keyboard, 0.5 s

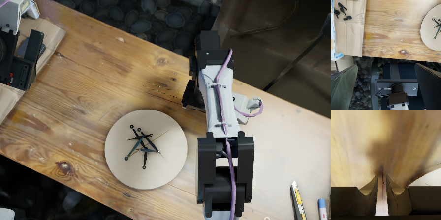R 60 1095 421, -1 100 -1, -34 -2 -94, 12. L -281 784 371, 15 87 46, 94 1 -33, 87. Camera 1111, 0 94 35, 100 0 0

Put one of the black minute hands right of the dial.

R> a14 r52 s12 i4 q7 z8
